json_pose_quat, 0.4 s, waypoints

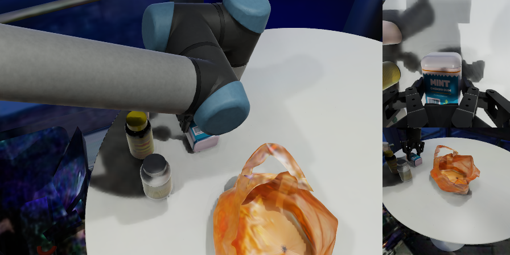R 509 124 34, -26 0 -97, 97 0 -26, 55. Camera 326 -328 730, 19 53 -83, 94 -34 0
{"arm": {"position": [0.509, 0.124, 0.034], "rotation": [0.093, -0.702, -0.700, 0.094], "gripper": 0.055}}

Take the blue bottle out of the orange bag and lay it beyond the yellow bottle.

{"arm": {"position": [0.512, 0.124, 0.082], "rotation": [0.070, -0.704, -0.703, 0.070], "gripper": 0.085}}
